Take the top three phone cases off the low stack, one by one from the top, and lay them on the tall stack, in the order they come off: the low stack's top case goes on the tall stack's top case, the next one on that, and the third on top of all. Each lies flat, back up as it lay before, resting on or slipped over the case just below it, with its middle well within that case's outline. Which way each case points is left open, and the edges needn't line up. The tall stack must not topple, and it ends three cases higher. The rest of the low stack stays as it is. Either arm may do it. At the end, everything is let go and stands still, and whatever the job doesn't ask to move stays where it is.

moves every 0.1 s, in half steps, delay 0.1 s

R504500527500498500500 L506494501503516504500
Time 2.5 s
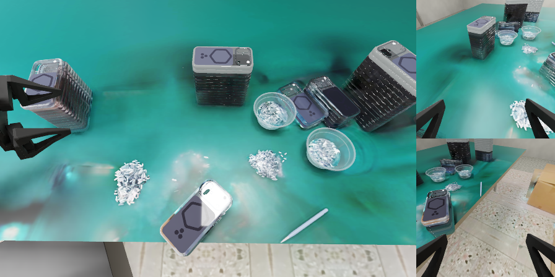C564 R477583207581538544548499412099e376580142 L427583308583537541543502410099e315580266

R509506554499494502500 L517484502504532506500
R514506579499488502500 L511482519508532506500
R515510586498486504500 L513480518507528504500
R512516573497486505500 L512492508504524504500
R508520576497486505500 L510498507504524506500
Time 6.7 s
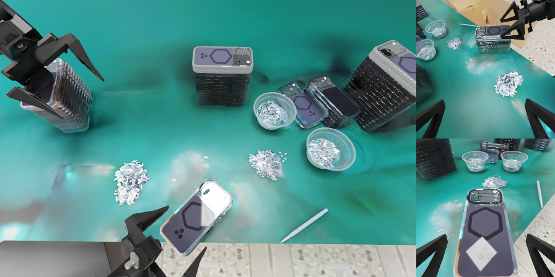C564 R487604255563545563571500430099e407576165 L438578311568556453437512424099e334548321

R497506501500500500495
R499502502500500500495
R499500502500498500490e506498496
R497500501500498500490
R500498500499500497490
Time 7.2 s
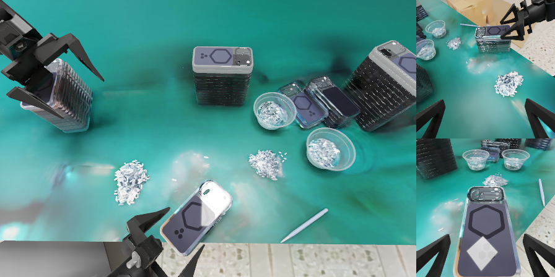C564 R487605255562545564572500430089e407576165 L439578311568556453437512424099e334548321

R500500500500500500490
R497500501500500500490
R499498502500500500490
R497500501500500500490
R499500502500500500490
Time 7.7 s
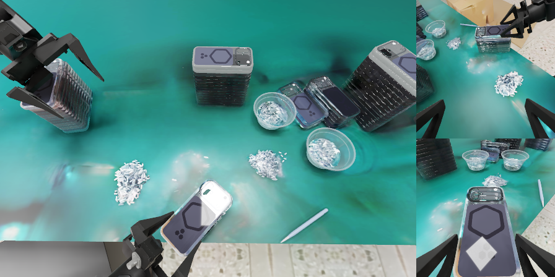C564 R487605255563545564571500430071e407576165 L439578311568556453437512424099e334548321

R497500501500500500490
R499500502500500500495
R497500501500500500495
R497484501500500500495
R495468502500498500505
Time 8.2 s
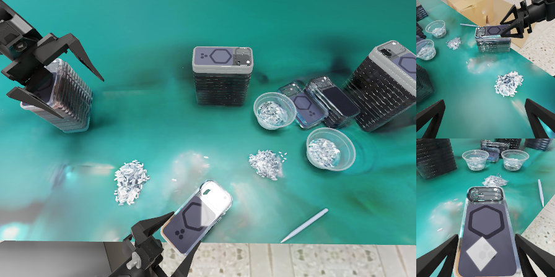C564 R487605255562545564571500430070e407575164 L438578311568556453437512424099e334548321

R484446510503486499500
R477432515504476497500
R478432511502476496500
R479438510502480496500
R490456511504490496500
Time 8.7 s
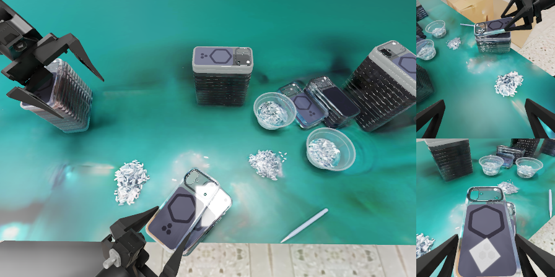C564 R481595257552547572581500441070e409575161 L438578311568556453437512424099e334548321

R501470507504498496500
R504488502
R504490502
R504490502
R504490502
R504490502
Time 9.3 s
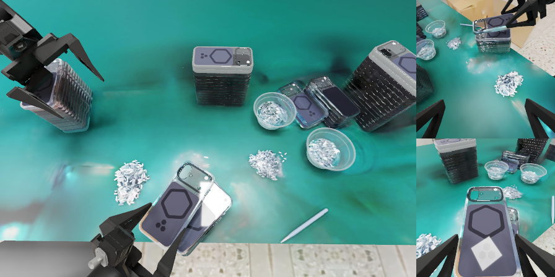C564 R480591258550545574583500444070e410575161 L438578311568556453437512424099e334548321

R504492502
hold
hold
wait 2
R478492513500492500500 L505498487501514503500
R455482527500486500500 L509498473504528506500
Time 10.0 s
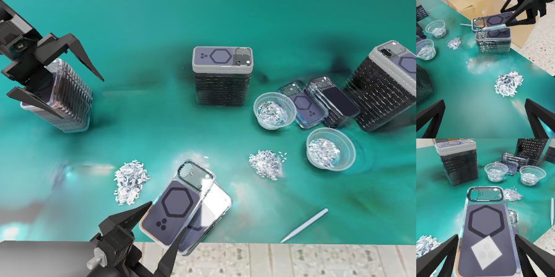C564 R480590259550545574583500444070e410574161 L438578310566557451435511425099e335548321

R439476541500478500500 L518494478504530506500
R431480543502472501500 L518494478502530505500
R445490533500476500500 L516504477500522504500
R450488533500476500500 L516502472499522506500e549460514
R444486539500472500500 L513502471501528507500e556448517
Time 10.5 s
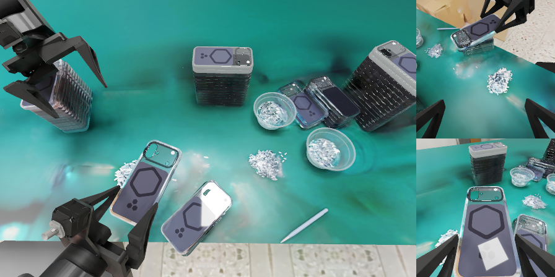C564 R467586267534545582592500461070e411574161 L440576307550561439418510443099e346540325

R454486533501478498500 L508502484505524507500
R452488532501478498500 L511494488502522505500
R441490537500472500500 L508504475504530506500e560442506
R451490534500476500500 L520494465498524504500e559438508
R463494528500482500500 L514498473508530506500
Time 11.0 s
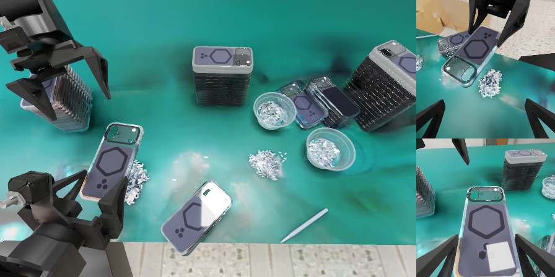C564 R454583275515545588599499484070e414573163 L441576304532564431407507463099e358528328

R461498527500484500500 L510502471504534506500
R469504522499488502500 L511502470502524505500
R473502522501494503500 L514502469506528505500
R476500521 L509502469502532505500e579430473
R478502518 L507510477507526508500e567444474
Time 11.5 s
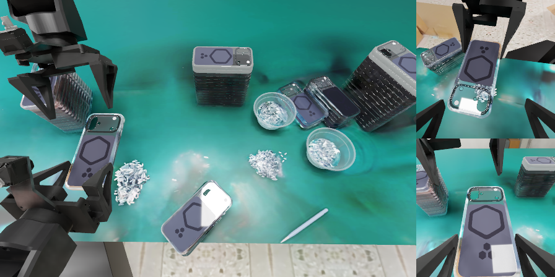C564 R447581279507544589600499493070e416572165 L442575300513566426401504486099e372513327

R483504512 L510504480510522507500
R492508503 L510508476503518504500
R492508503 L507516472504520504500
R492508503 L510508471503514504500
R492508503 L512504481502508501500
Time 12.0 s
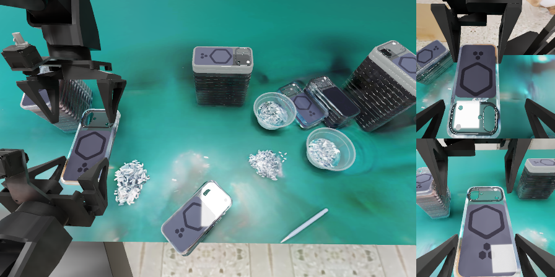C564 R446581281506544590600499494070e415572167 L443577296498569428400500503099e383505322

R492506503 L508510484
R495506502 L505520485
R496506498 L505518480e516500486
R496506498 L503512481e515496488
R496506498 L500510487
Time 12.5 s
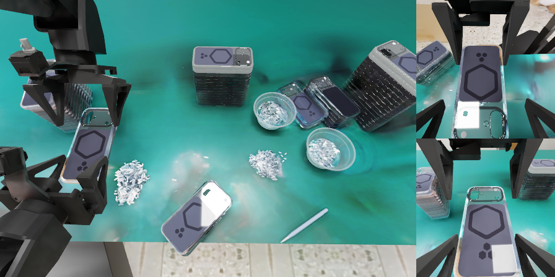C564 R445581281506544590600499494070e415572167 L444578295497569428400500504099e386504320

R498506499 L508498488
R498504499 L509498487
L505500485
L504502488
L501500494
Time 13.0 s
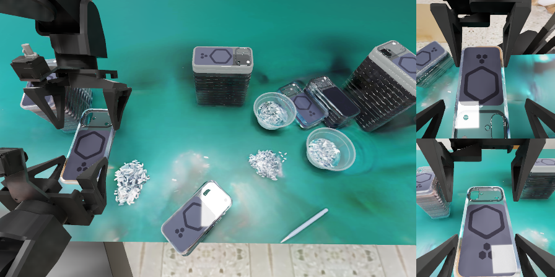C564 R445581281506544590600499494070e414572167 L444579294496569428400500505099e387504319

L500500496
L500500496
L500500496
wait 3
L504506500
L507510499
L504512500
L501514503
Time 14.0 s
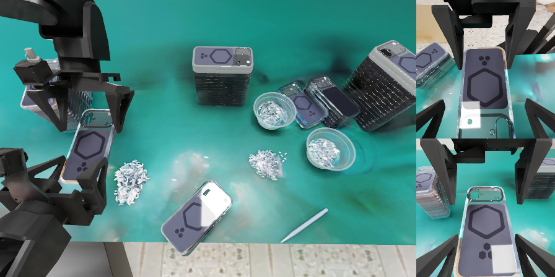C564 R445581281506544590600499494070e414572167 L446579293496569428400500506099e389504317

L498516508
L497516505
L496516503
L495514502499500502495
L495512502499500502495
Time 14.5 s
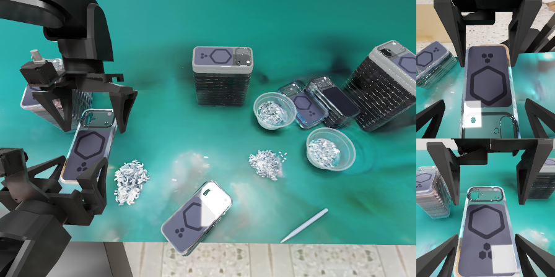C564 R445581281506544590600499494070e414572167 L447580294497570428400501506098e390504316

L495510502501500503490
L495510502501500503490
L496510500499500502490
L496508500499500502490
L496506503502500501490
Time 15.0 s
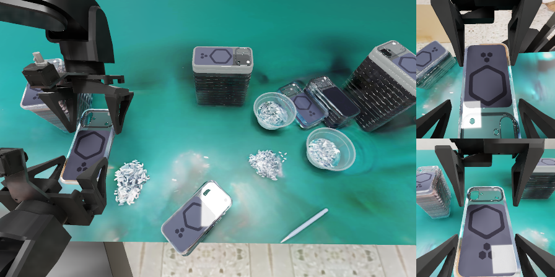C564 R445581281506544590600499494070e414572167 L446581294496569428400501506081e390505316

L499500502500500500490
L500498500500500500490
L500500500500500500490
L501498498498500499490
L500500500500500500495
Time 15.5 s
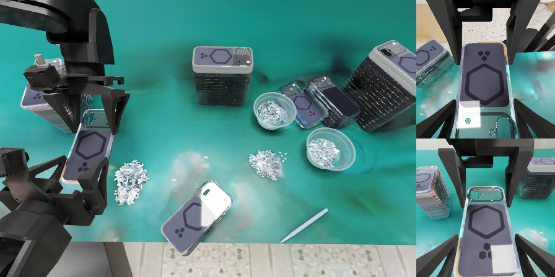C564 R445581281506544589600499493070e414572167 L446582294496570428400500506070e390505316

L500500500500500500495
L500498500500500500495
L500498500500500500505
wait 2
R500500500499498502530
R500500500500498500530
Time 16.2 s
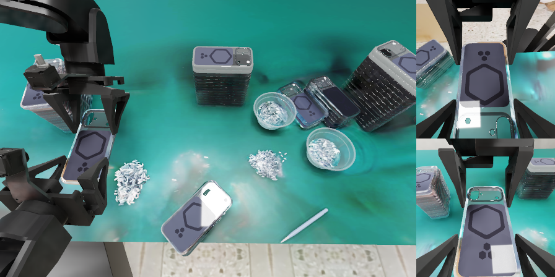C564 R445581281506544589600499494075e414572167 L446582294496569428400500506070e390505316

R504498502500502500520
R504500500
hold
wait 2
R507494481 L494500521
R511490461 L485500542
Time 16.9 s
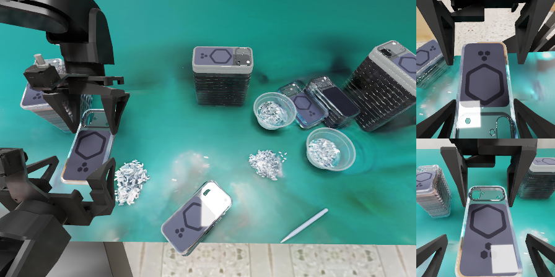C564 R445581281505545589600500494098e414572166 L446581294495569428400500507070e390505316

R529492447501506498500 L466506563504496502500
R546502440501512498500 L453502579504492502500
R541508447499514502500 L449498578504492502500
R541508456499518502500 L448498563504494502500
R540508464502522501500 L450496551501496498500
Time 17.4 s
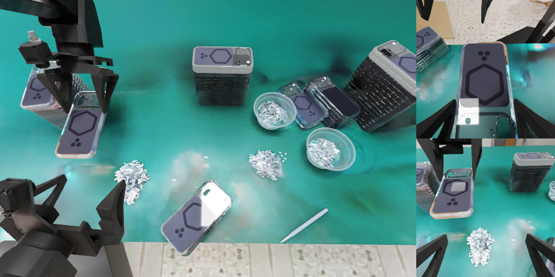C564 R452581271511545589599500488098e415572160 L438583307498569428400500503070e383504322

R541512467501524498500 L443496554500494500500
R528512472498516499500 L458496544502494501500
R526512475498516499500 L456500538500494500500
R538510474501522498500 L450500537498494499500
R541516472500524500500 L438500551500492500500e452482529
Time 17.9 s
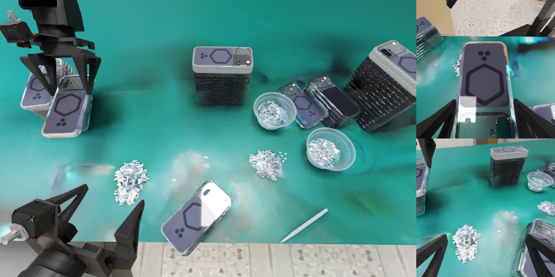C564 R461583266526545586596500471098e411574158 L427582318501570428400500499070e373502329

R526516480500516500500 L451500543502492501500e465482520
R526516484500516500500 L448506541504496504500
R534524481499520502500 L454496537500496500500
R539532477498524504500 L439500550499494502500
R525528481496516503500 L448502545501494503500
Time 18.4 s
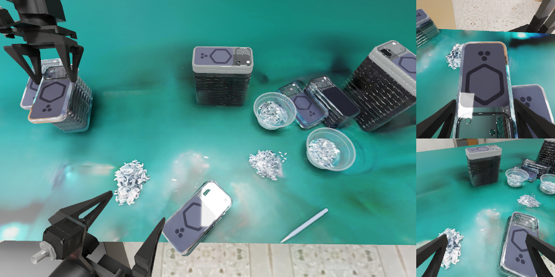C564 R470586261541544580589499455098e409575158 L416582327505569428400501494070e364500334

R524528483499516502500 L448508541503492504500
R536530482500524500500 L446510540502494501500
R539540480498526504500 L434512550502492501500
R534548481498524504500 L435518543500494504500
R535548480496522503500 L449522530
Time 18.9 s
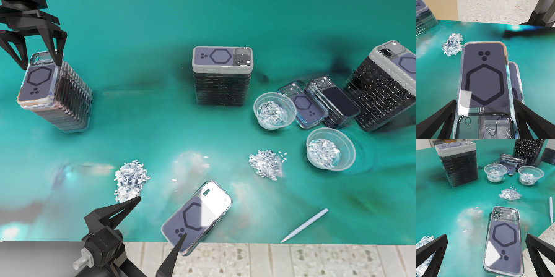C564 R479591258555543572580499440098e407576161 L405583337510569429401502489070e355499337

R530544481498518504500 L467520521
R522528487499512502500 L477514520
R517522488497508501500 L480516517
R515518492 L482518513
R514520494 L484520510e508500497
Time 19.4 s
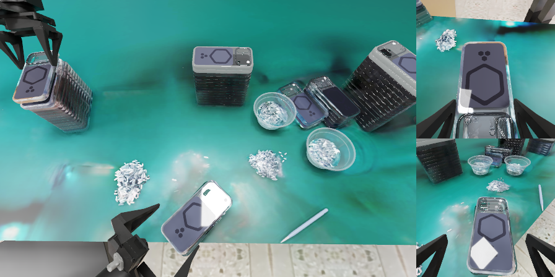C564 R484599255561545565573500431098e405576163 L400586340509569428401502489070e354501337

R515514492 L487518507e511498496
R516504495 L489512508
R517500497 L503502504
R517502497 L504502500
R514506498 L504500500
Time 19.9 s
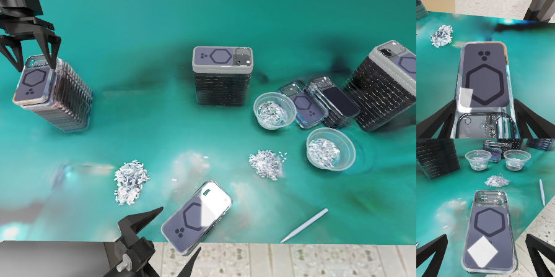C564 R484604254561545564572501431098e406576163 L397588341509569428401500487070e354501337

R513504497 L504502500
R512496499
R512490499
R512488499
R512488499
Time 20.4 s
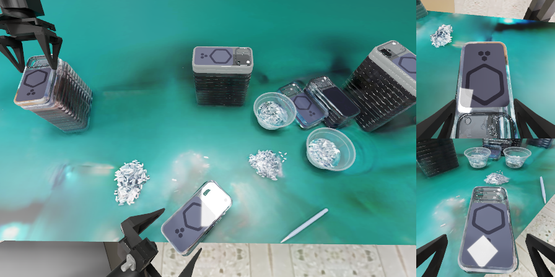C564 R485606254561546564572501431098e406576164 L398589341509569428401500488070e355502337

R512488499
R512488499
R509492500
R504496500
hold
hold
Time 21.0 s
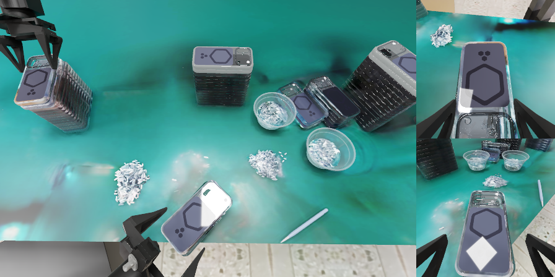C564 R486604254562545564572500430098e407576164 L398589341509569428401500488070e355502337

hold
R501506498500508500500 L500498500500498500530
R501512498500514500500 L500500500500498500530
R491518504501508503500 L500498500500500500520
R486528506 L498500499
R491526500
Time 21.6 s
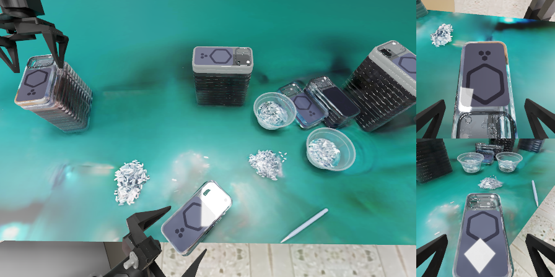C564 R487604254566544561568499426098e406576166 L398589341509569429401500488098e355501337

R490526497
R491516500499500502495
R491512500499500502495
R490512502499500502490e503500495
R490512502501500503490
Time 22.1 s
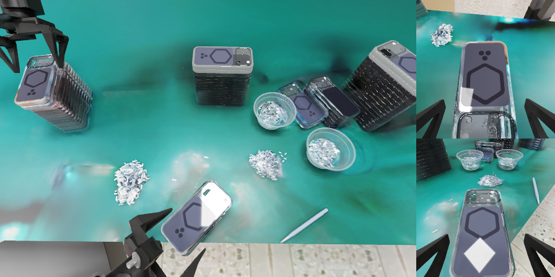C564 R487606254567544560567499426092e406576166 L398589341509569429401500488099e355501337

R487510504500496504490
R498508495499500502490
R501504494500500500490
R498504495499500502490
R496506498499500502490
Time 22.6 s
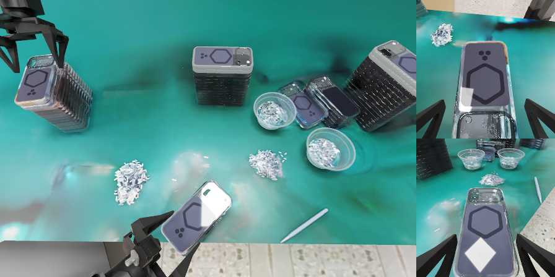C564 R486607255566544561568500427072e406576166 L398589341509570429401500488099e355501337

R500500500500500500490
R500500500500500500495
R498502499500500500495
R496480503500498500495 L501494498
R496458504500498500505 L500490500
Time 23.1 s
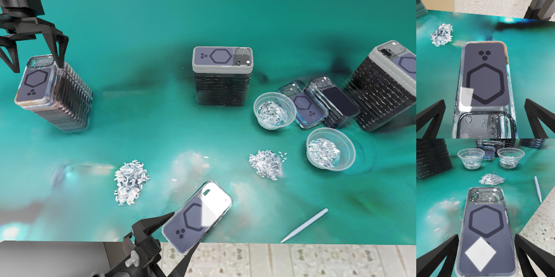C564 R486607254566545561568500427070e406576165 L398589341509570429401499488099e355501337

R488434510501486498500 L501480498
R481424515504478496500 L502476501
R487430509505482494500 L498478504
R486436511504484497500 L496470503
R478432518502482496500 L495460502
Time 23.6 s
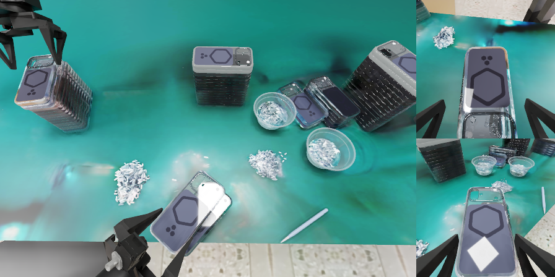C564 R483596256557547568576500436070e408575162 L399585341509569428401499487099e354499338

R487448513503490495500 L496462503
R500464509505496494500 L496476503
R504484506 L493486501
R503486504 L492486503
R504488502 L491484504
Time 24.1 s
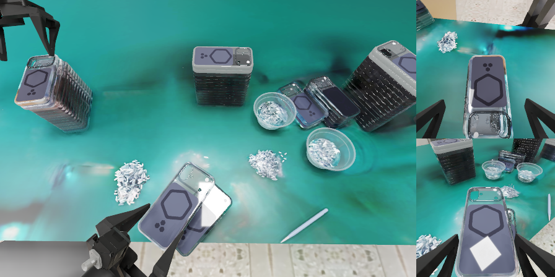C564 R480591257553546571580500441070e409575160 L399579341509569428401500488099e352495339

R505488503 L491492504
R504488502 L492498503
R503488504 L492500503
R504490502 L493500501
R504494502 L492500503
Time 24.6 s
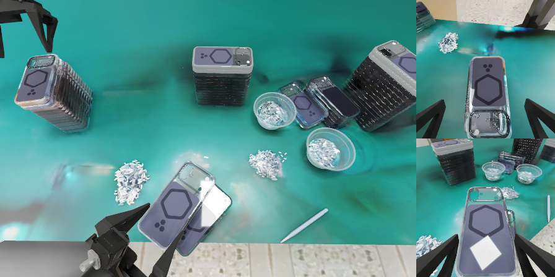C564 R480590258553545572581500441070e409575160 L399577341509569429401500487099e351494339

L492500503
L494500504
hold
hold
hold
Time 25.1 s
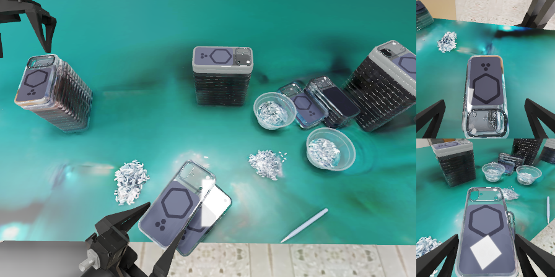C564 R480589258553545572581500441070e409575160 L398577341509570429401500488099e351494339

R478488513500494500500 L519496480
R457476527500486500500 L539492459
R443470538502478501500 L559486440497506496500
R443478538502474501500 L574482434496510494500
R447482534500474500500 L579482428496512494500
R452484532500474500500 L574484430496512494500
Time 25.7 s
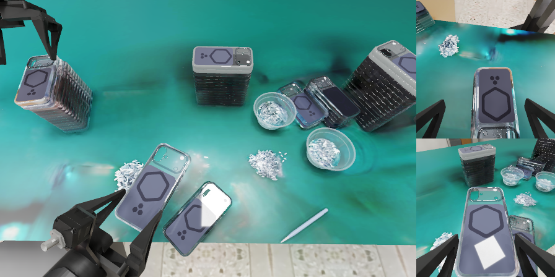C564 R470584265541545579589501454070e410574161 L405577333506571430401498489099e354493338

R455482531501476498500 L570482432496510496500
R456486529499476497500 L570484432497508496500
R469492520501484498500 L554486451498508495500
R472492520498484499500 L552486450496508496500
R461492523498478499500 L556488448497506496500
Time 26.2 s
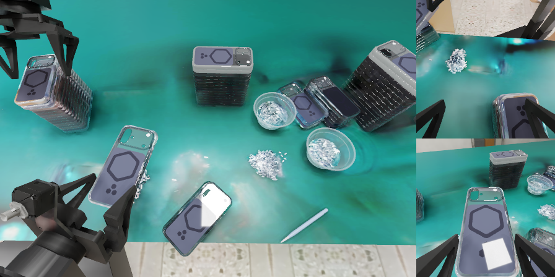C564 R459581271524545586596500473070e413573162 L417575322503571429400498495099e363493335

R454490533501476498500 L572486433497508496500
R472498520500486500500 L555488449497506496500
R476502517499490502500 L553490457497504496500
R470504519498488504500 L557490455497504496500
R466502523497484501500 L571490440498506495500
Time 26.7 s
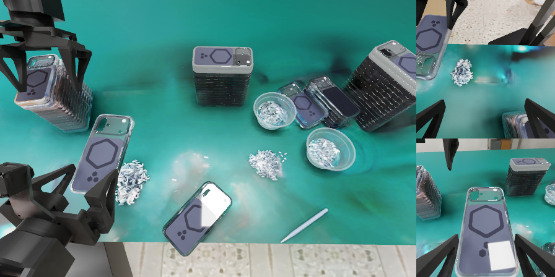C564 R451578276512544589599499487070e416572163 L426574312499570429400498500099e371494331

R479500519499490502500 L557488446497506496500
R482500518 L549490456497504496500
R481502515 L548494464
R477504515499496502500 L553494457497502496500
R478506513 L549494451496504498500
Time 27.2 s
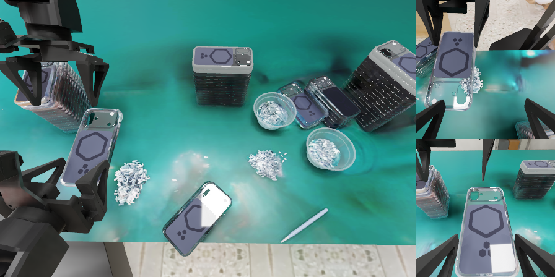C564 R447577279507544589600499493070e417571165 L436573302497570429400499503099e380495325

R485506508 L540500462
R487506507 L531502475
R490506506 L524502479
R490506506 L523500476
R490506506 L525500472e524498479
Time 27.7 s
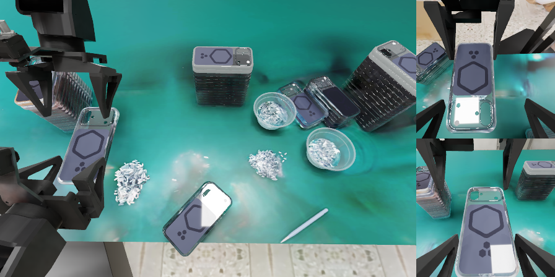C564 R446577280506545589600499494070e417571166 L442573297496571430400499505099e386496321

R490506506 L523504476e524500479
R492506503 L511518488
R496506500 L513514491
R498506499 L509512491
L508508488
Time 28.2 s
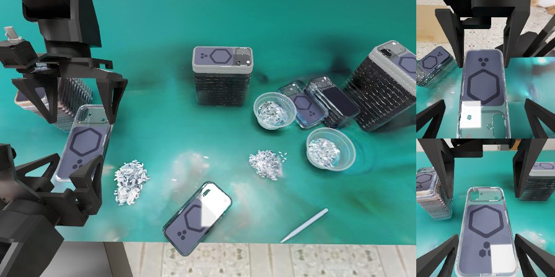C564 R445577281505544590600500495070e416571166 L445573294497569428400500504099e389496319

L505508489
L505508489
L505508489
L505508489
L503506490
L500506496
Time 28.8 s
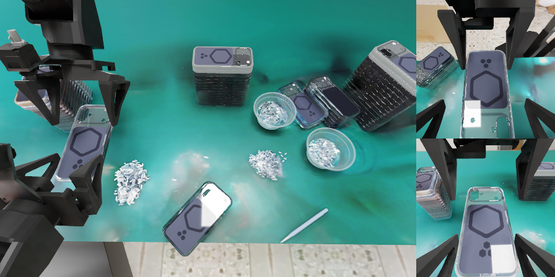C564 R445577281505544589600499495070e416571167 L446573293497570428400500504099e390496318

hold
hold
hold
hold
hold
hold
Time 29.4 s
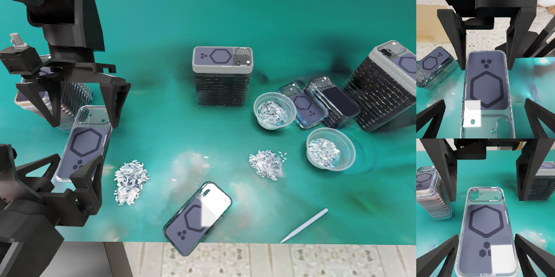C564 R445577281505545589600500495070e416571166 L446574293497569428400500504099e390497317

hold
L500506500
L500510500
L498516499
L498516499
L499516502
L499514502
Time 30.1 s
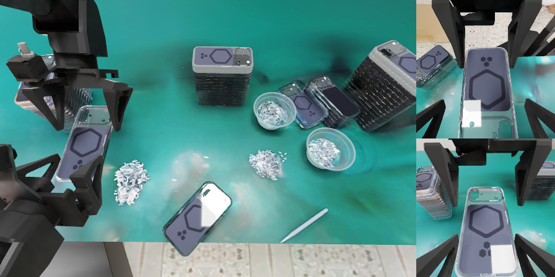C564 R445578281505545589600500495070e416571166 L446577293497570428400500504099e391498317

L499510502
L499508502
L500504500500502500495
L500502500500502500495
L500500500500500500490
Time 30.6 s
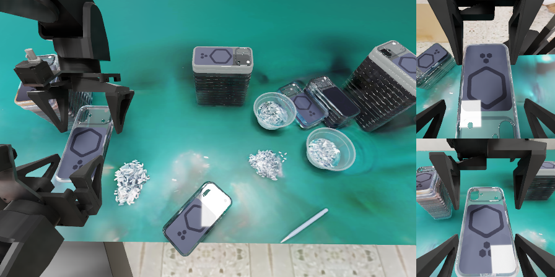C564 R445578281505545589600500495070e416571166 L446579293497569428400500505096e391500316

L499500502500500500490
L499498502500500500490
L499500502500500500490
L499498502500500500490
L499500502500500500490
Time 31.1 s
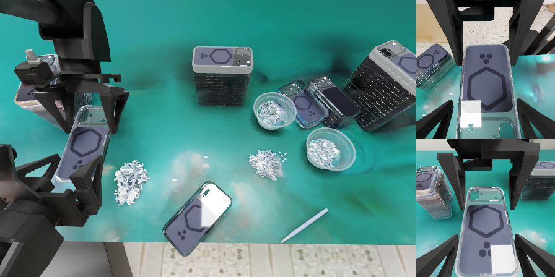C564 R445578281505545589600500494070e416571166 L446579293496569428400500505076e391500316

L501498503500500500490
L501498503501500498490
L502498501501500498490
L502496501498500499495
L502496501500500500495
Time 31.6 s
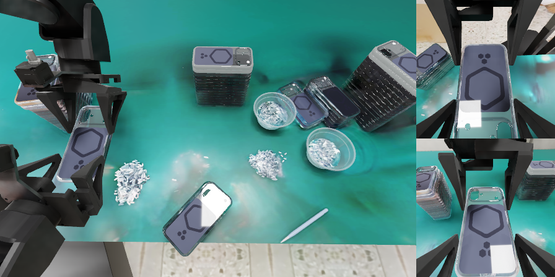C564 R445578281506545589600500494070e416571167 L446579293496569428400500505070e392500316

L502498501501500498495
L500500500500500500505
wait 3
R500498500500500500530
R500500500500500500530
R504500500500502500520
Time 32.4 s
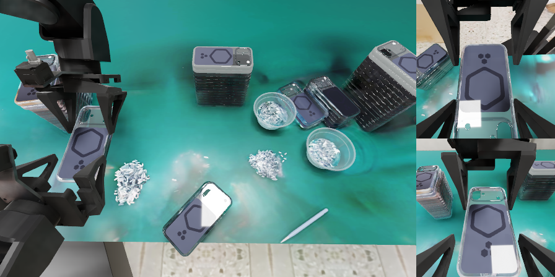C564 R445578281505545589600500495088e416571167 L446579293496569428400500505070e392500316

hold
hold
hold
hold
R506494479 L494500521
R513492457 L485500542
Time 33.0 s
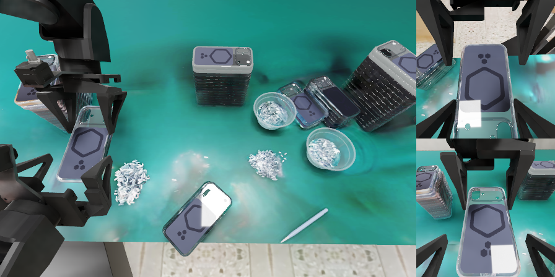C564 R445578281505545589600500495098e416571166 L446579293496569428400500506070e391500316

R531498444503508499500 L469504561502496501500
R550508440500516500500 L456500574504492500500
R545512451500514500500 L451498574504492502500
R543510464501518498500 L449494561502494501500
R546514467500524500500 L451496549500494500500
